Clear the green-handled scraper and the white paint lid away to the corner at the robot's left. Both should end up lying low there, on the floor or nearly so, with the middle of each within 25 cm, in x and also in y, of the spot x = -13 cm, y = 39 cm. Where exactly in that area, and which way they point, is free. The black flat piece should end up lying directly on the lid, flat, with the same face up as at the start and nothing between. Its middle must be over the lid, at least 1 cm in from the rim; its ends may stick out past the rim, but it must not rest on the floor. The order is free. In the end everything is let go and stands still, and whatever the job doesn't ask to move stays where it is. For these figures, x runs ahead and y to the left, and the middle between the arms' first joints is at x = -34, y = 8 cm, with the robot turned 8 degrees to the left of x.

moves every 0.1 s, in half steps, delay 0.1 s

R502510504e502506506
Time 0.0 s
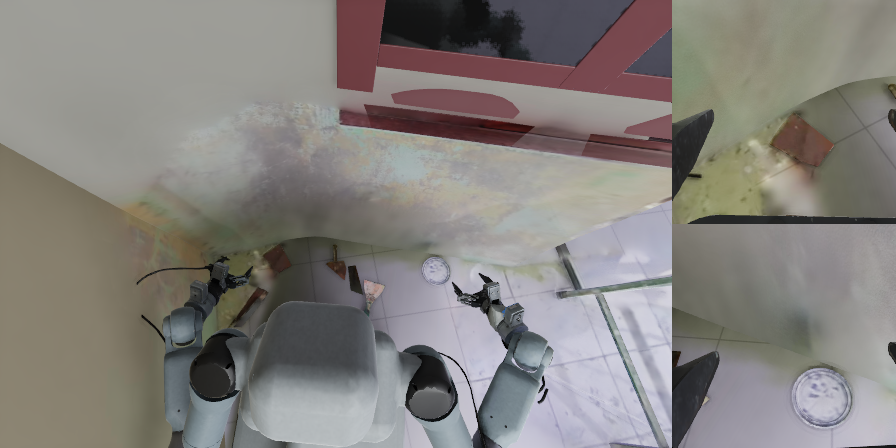C570 R614765301475561575595501531102e585725167 L418769314528559576595496469101e417724168

R509540515500496500500e508518521
R512584527498492500500e517536543
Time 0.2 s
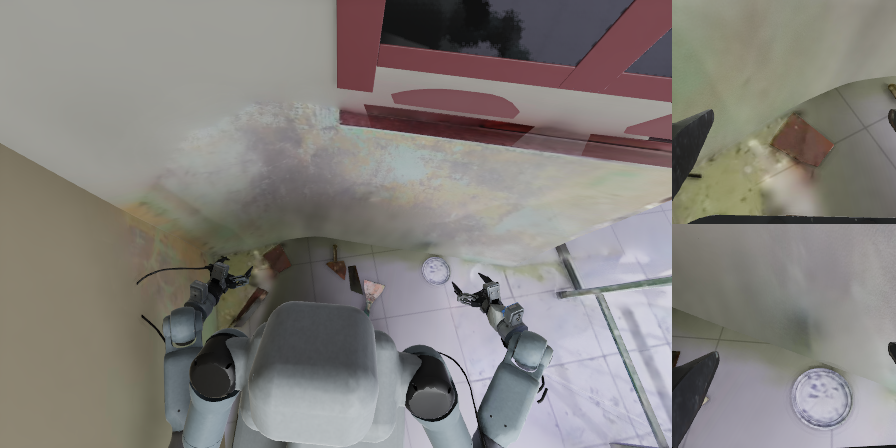C570 R614767302474561575595501532102e585726168 L418769314528559576595496469101e417724168

R511624539494488498500e525550564
R500654546490482497500e530556583
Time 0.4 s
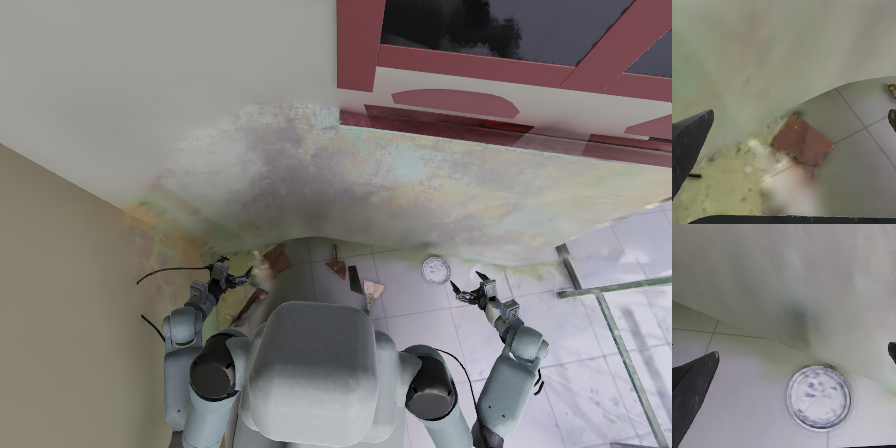C570 R615776305472562574593500535102e587730173 L418769314528559576595496469101e417724168

R486674547486474495500e535554597
R477684540483468491500e536548607
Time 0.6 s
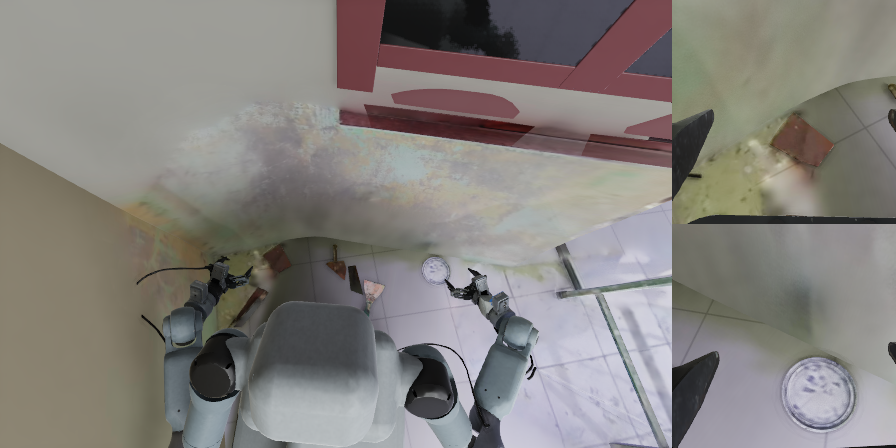C570 R615793310468565569590499543102e590736182 L418769314528559576595496469101e417724168

R474682528479464488500e536540611
R479666512477462486500e536528609
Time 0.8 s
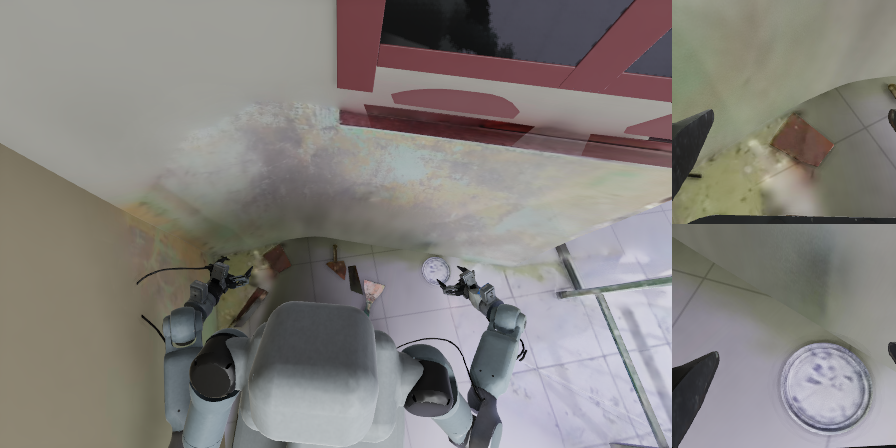C570 R612811314463571560584498554102e594740193 L418769314528559576595496469101e417724168

R488644497477462486500e532518601
R499616486479466486500e527510586
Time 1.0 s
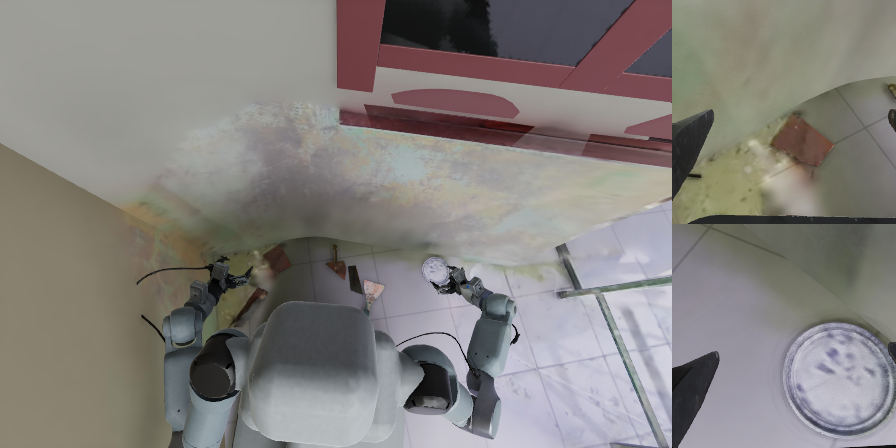C570 R610827315459577549575498566102e597743203 L418769314528559576595496469101e417724168

R507584483483474489500e521504566
R509548487488486493500e513500539
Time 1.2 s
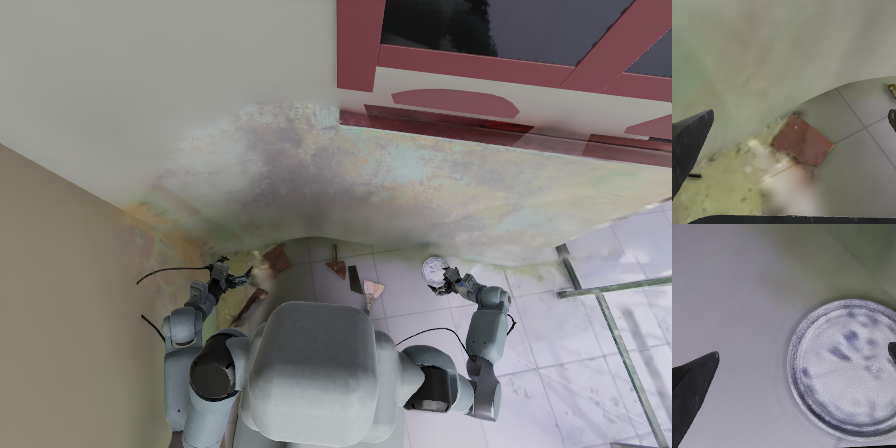C570 R609838313458582538567499575102e600744211 L418769314528559576595496469101e417724168

R506518494494494498500e505500516
R502506496
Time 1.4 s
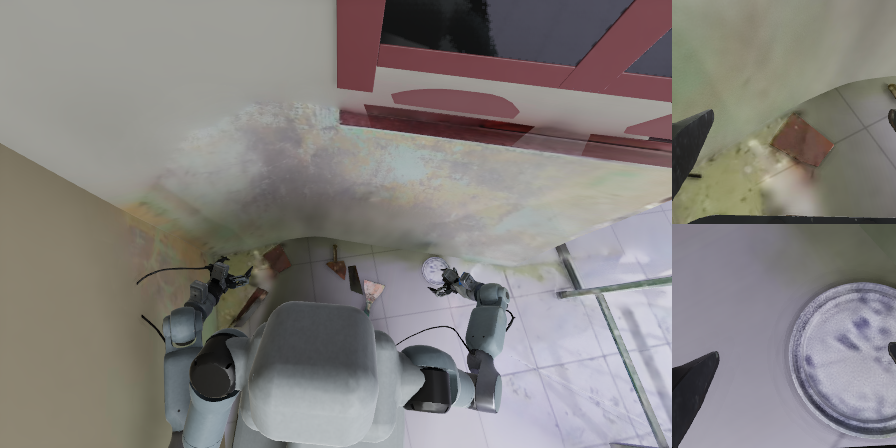C570 R610842312458584533563501577102e601744215 L418769314528559576595496469101e417724168

hold
hold
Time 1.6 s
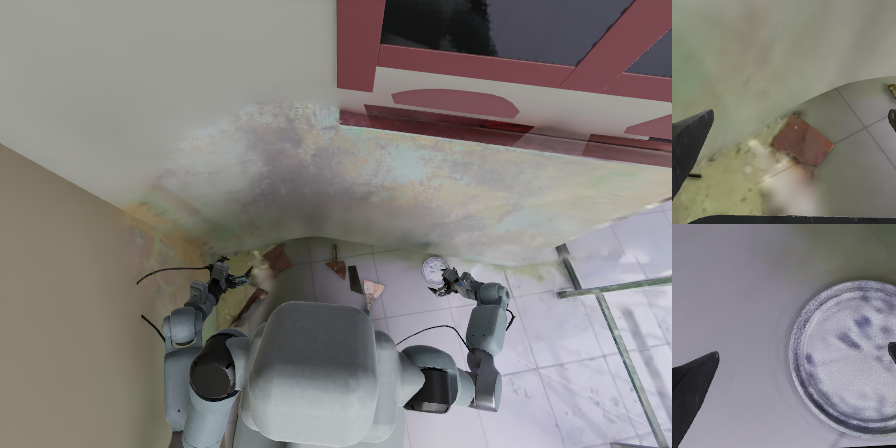C570 R610842312458584533563501578102e601744215 L418769314528559576595496469101e417724168

hold
R502516498500500498472
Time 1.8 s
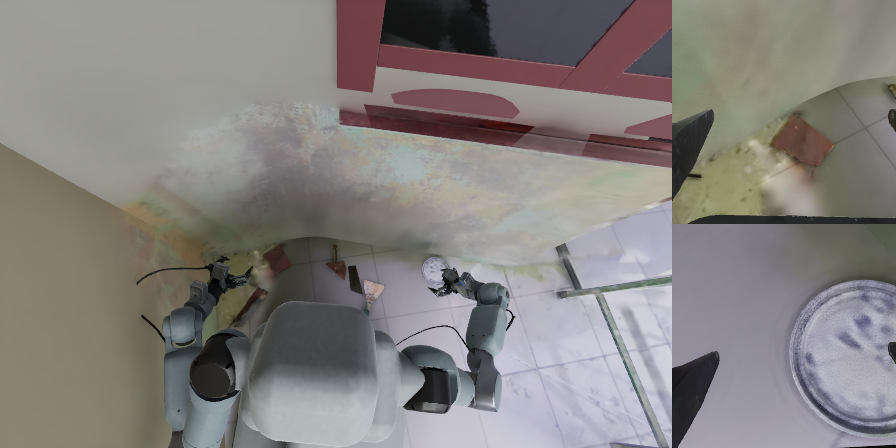C570 R610842312458584533563501578102e601744215 L418769314528559576595496469101e417724168

R500530498500500500472
R496538496500500500460
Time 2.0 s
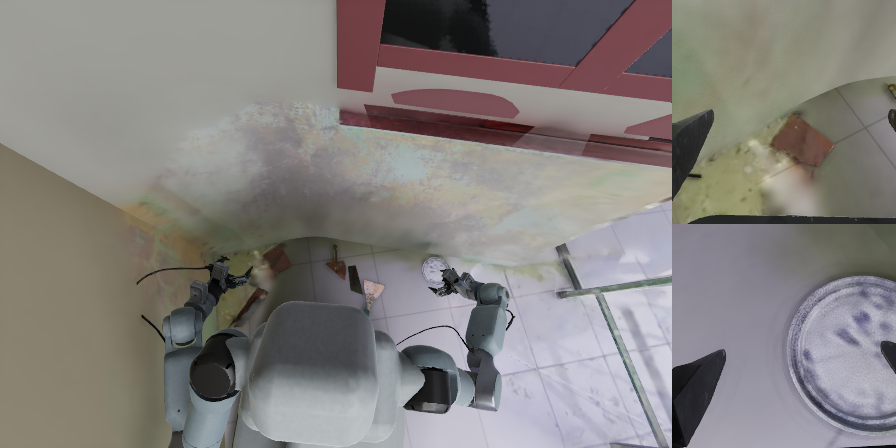C570 R610844312458584533563500578079e600744216 L418769314528559576595496469101e417724168

R498538496500502500468
R498536496498502502460
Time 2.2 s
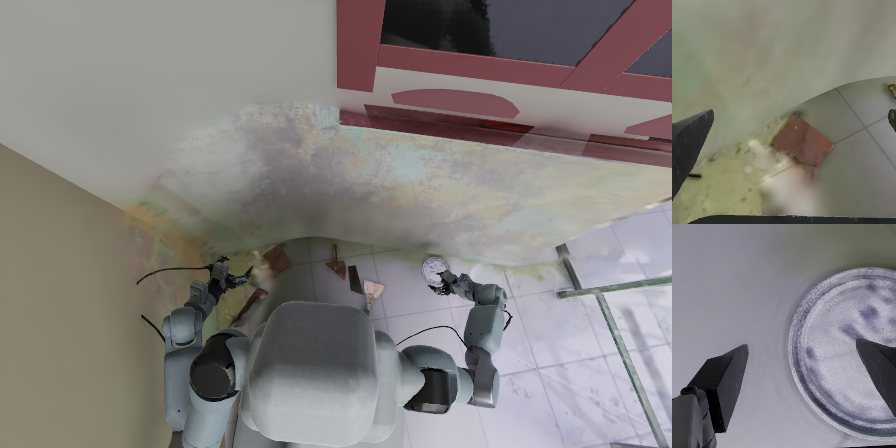C570 R610848312459585534563500578056e600745218 L418769314528559576595496469101e417724168

R498536498498500500472
R498530500500500500485
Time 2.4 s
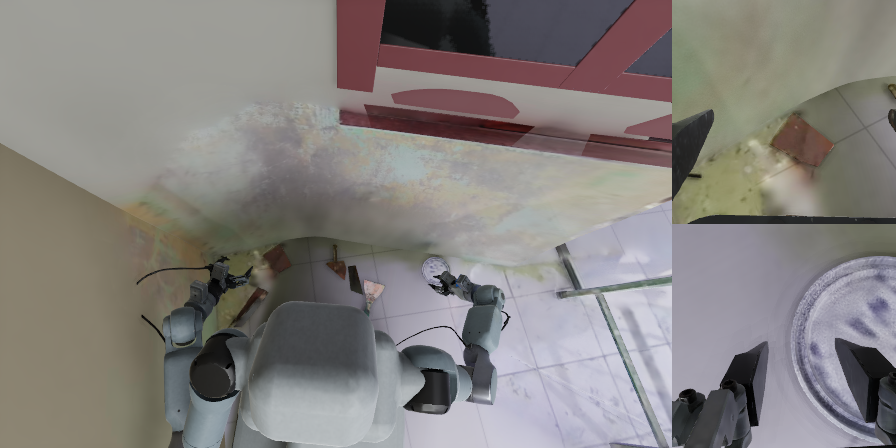C570 R610851312458585533563500578038e599746219 L418769314528559576595496469101e417724168

R496528498
R500516498500500500478
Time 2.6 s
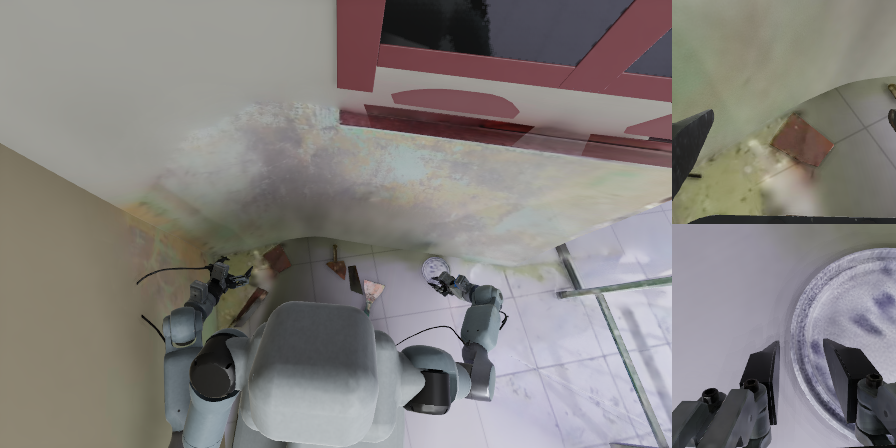C570 R610854312458585533563500578029e599746221 L418769314528559576595496469101e417724168

R500506500500500500479
R498504498500500500486
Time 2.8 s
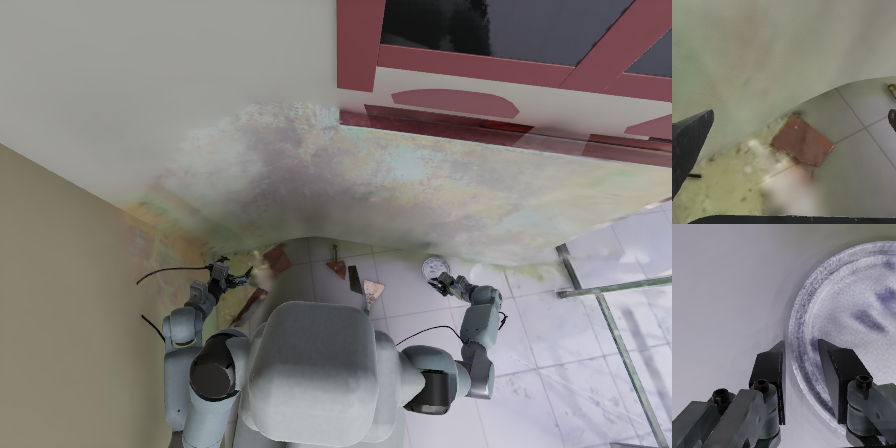C570 R610855312458585534563500578013e598747222 L418769314528559576595496469101e417724168

R498502500500500500495
R498502500500500500495
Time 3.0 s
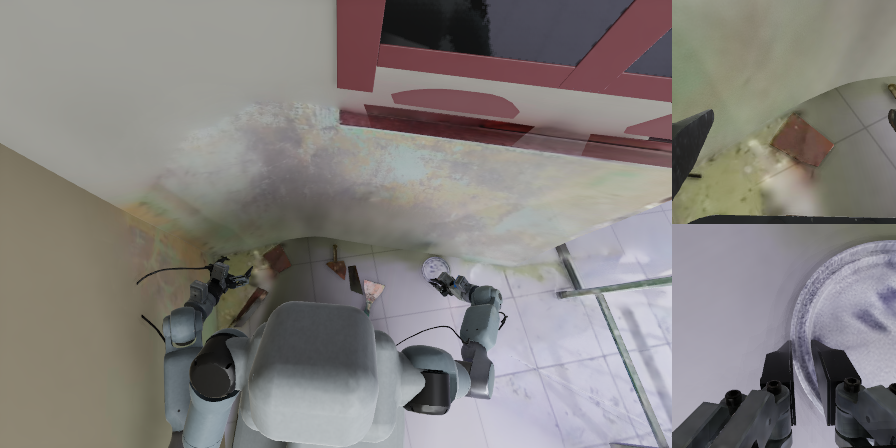C570 R610855312458585534563500578013e598747221 L418769314528559576595496469101e417724168

R498502498498500500495
R493474491
R485446483
R487428485
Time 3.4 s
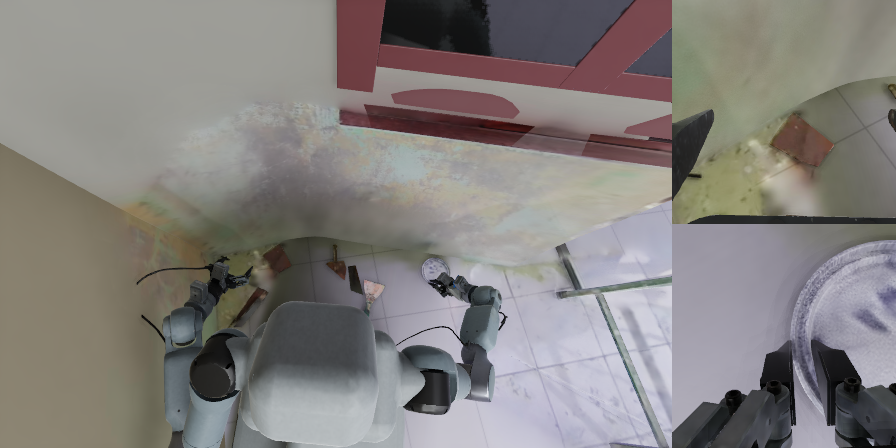C570 R608851309458585532563502577013e599746217 L418769314528559576595496469101e417724168

R487422491
R485422491
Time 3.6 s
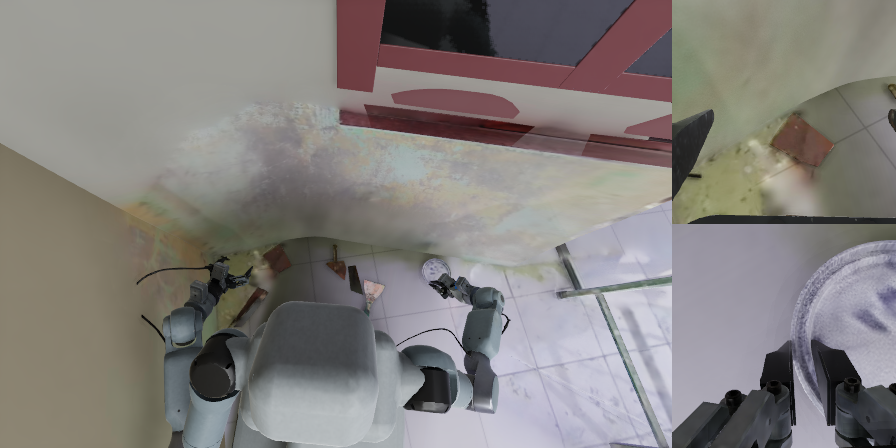C570 R608846308458585532563502577013e599744212 L418769314528559576595496469101e417724168

R485424489
R492452495
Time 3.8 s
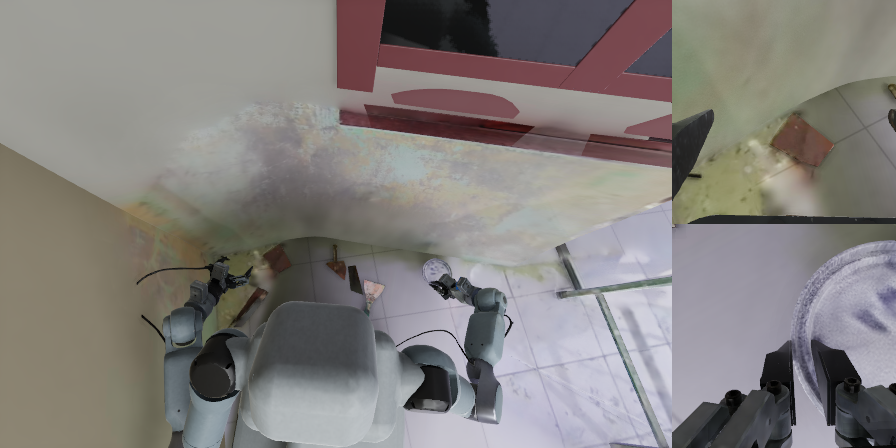C570 R606839306458585532563502577013e600742207 L418769314528559576595496469101e417724168

R498480502
R500492504
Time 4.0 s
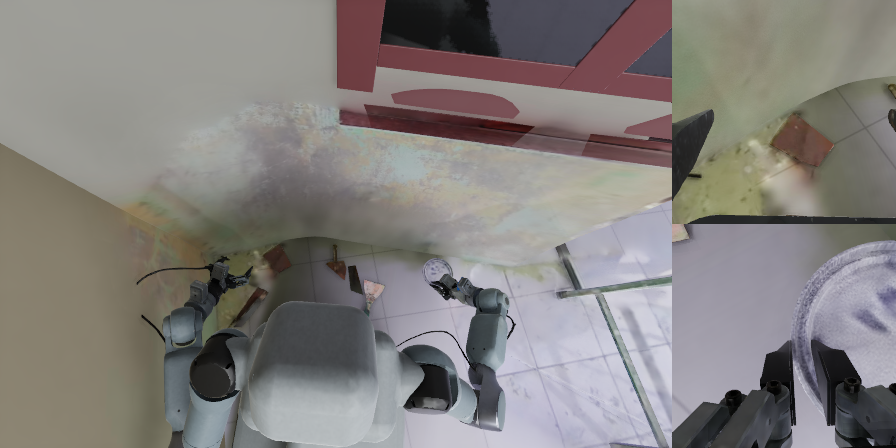C570 R605835306459585532563501578013e600741204 L418769314528559576595496469101e417724168

R502494504
R502496502
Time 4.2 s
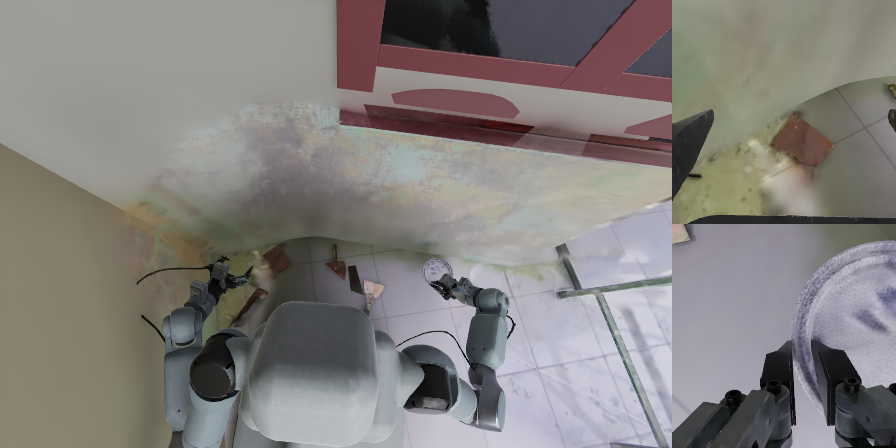C570 R605835306458585533563501578013e600741204 L418769314528559576595496469101e417724168

hold
hold
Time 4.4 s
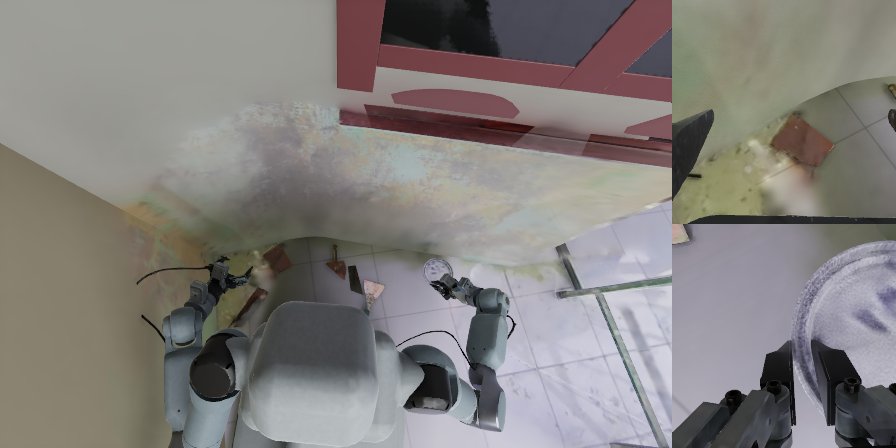C570 R605835306458585533563501578013e600741204 L418769314528559576595496469101e417724168

hold
R492500503e498502500
R473506514502498502490e498504504
R442512526502496504490e495508512
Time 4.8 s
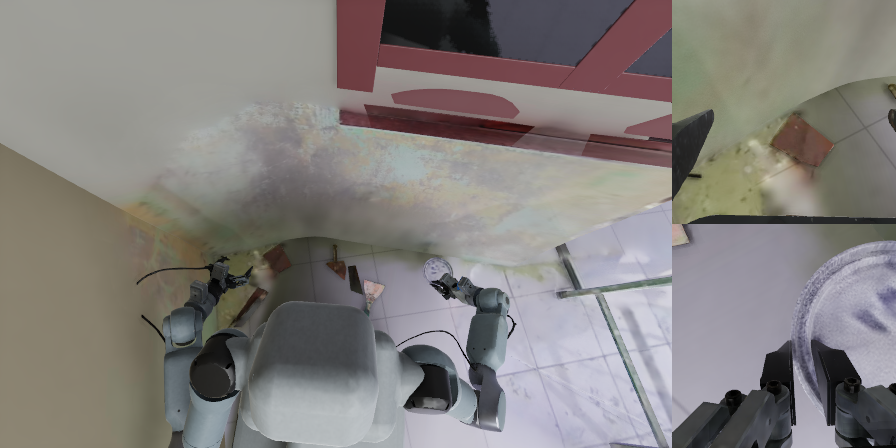C570 R605834307458585533563501578013e600741204 L418769314528559576595496469101e417724168

R409518533500494506490e494512520
R383520541500490506490e492514525
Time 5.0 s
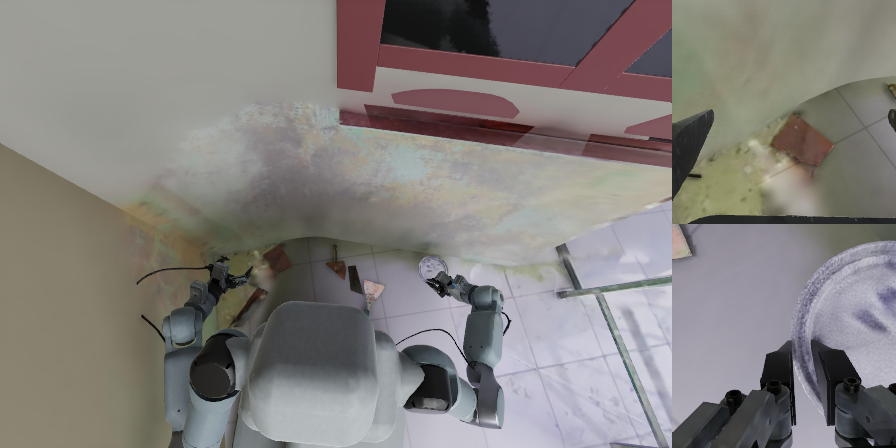C570 R598836309457584533562501578013e600742206 L418769314528559576595496469101e417724168

R358520545502488506490e492516531
R336520546502486506490e491518535
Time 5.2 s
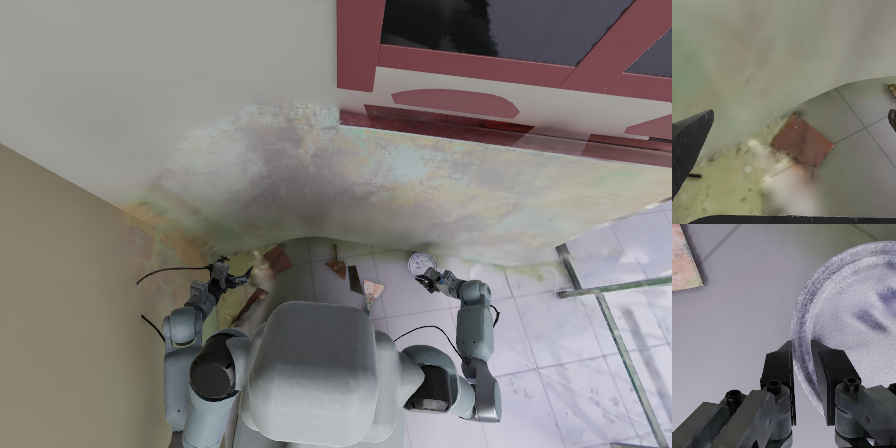C570 R587838314454583531560502580013e599743209 L418769314528559576595496469101e417724168

R319518536500482506490e489518541
R307512527502480506490e489518545
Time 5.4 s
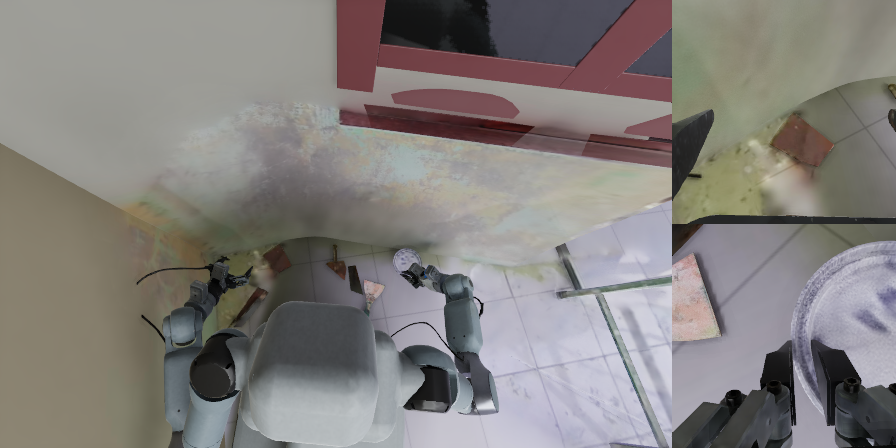C570 R570840318452582529556503583013e599745212 L418769314528559576595496469101e417724168

R302506515502480506490e488516547
R302504497500478504490e488514549
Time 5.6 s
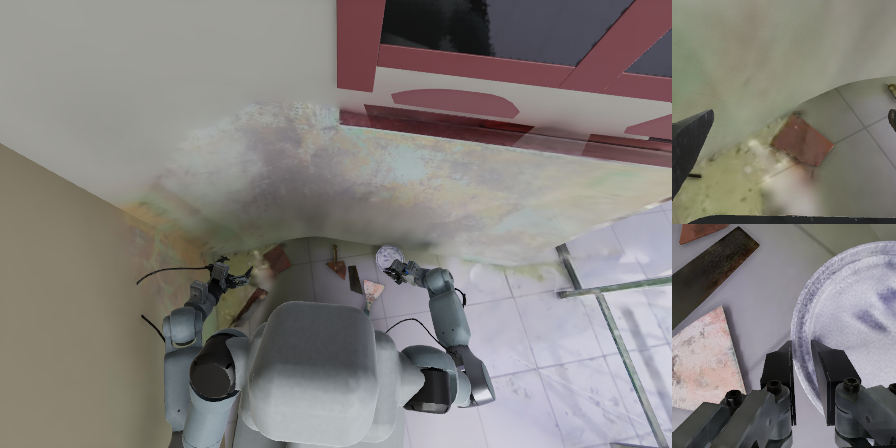C570 R551841321448581526550504586013e597747217 L418769314528559576595496469101e417724168

R305498481500476502490e488514553
R314496466500476500490e488512553
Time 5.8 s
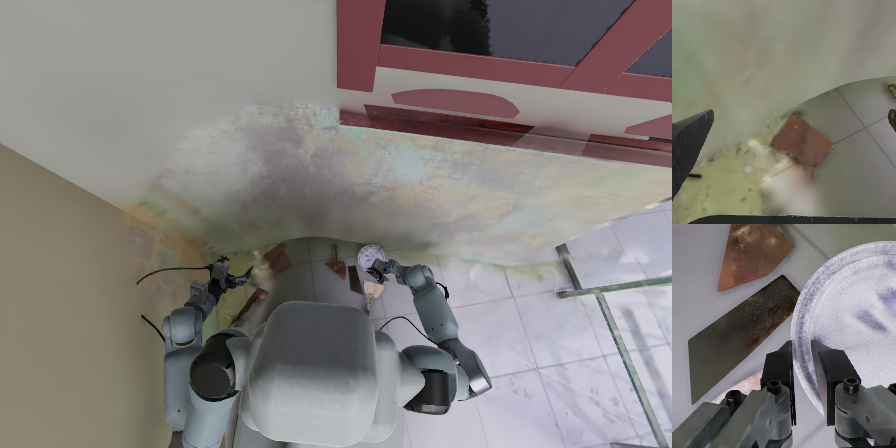C570 R532842320446581522544505590013e596748222 L418769314528559576595496469101e417724168

R327494453502476498490e488510553
R344492442502476498490e490506551
